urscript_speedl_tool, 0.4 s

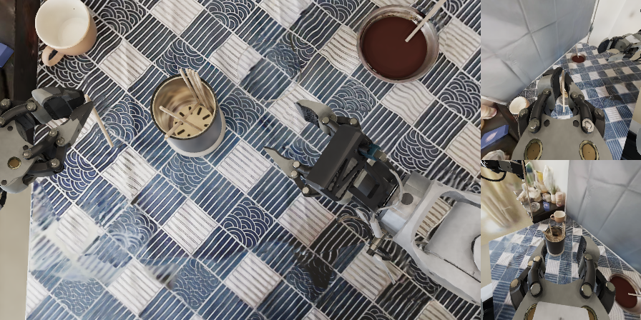R 41 547 99, -80 21 56, 57 -5 82, 60. L -185 480 114, 75 21 63, 64 0 -76, 3. Camera 866, -2 99 11, 100 2 0

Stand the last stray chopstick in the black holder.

speedl(in_tool([0.005, 0.013, -0.029, 0.00, -0.03, 0.00]), a=5) # right
rq_move(128) # right
speedl(in_tool([0.000, 0.000, 0.000, 0.00, 0.00, 0.00]), a=5) # left
rq_move(255) # left
